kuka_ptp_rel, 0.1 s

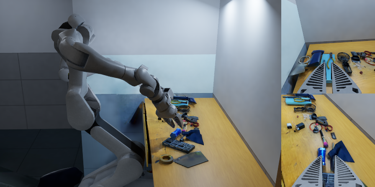R joints 23 -76 -131 -110 51 -20 24, 561 -214 79, 40 46 -79, 89 -41 21, 37. L joints 125 -1 -7 -152 -1 46 -6, 467 256 101, 91 -1 -42, -1 -100 1, 17. Camera 539 -1766 817, -10 93 -34, 99 11 0

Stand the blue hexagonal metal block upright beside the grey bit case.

R: PTP_REL {A1 -0.88, A2 -0.74, A3 -0.19, A4 -0.07, A5 -0.64, A6 2.30, A7 -0.65}
R: GRIP(38.6)
L: GRIP(17.4)
